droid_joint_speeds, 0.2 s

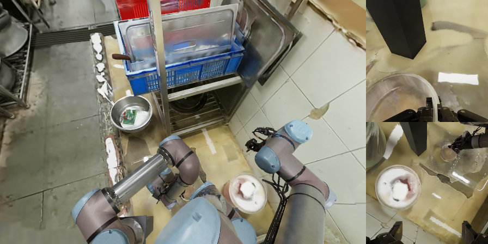R joints 36 -106 135 -119 -90 -10, 298 -404 661, 0 0 -100, 69 73 0, 87. L joints 39 13 106 -205 -132 -73, 160 -49 71, -55 -37 -75, -44 89 -12, 8. Camera 123 -8 1427, 44 -6 -89, -7 -100 3

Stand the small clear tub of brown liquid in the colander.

[0.00, 0.00, 0.00, 0.00, 0.00, 0.00, 0.00, 0.01, 0.00, -0.01, 0.02, 0.00, 0.01, 1.00]
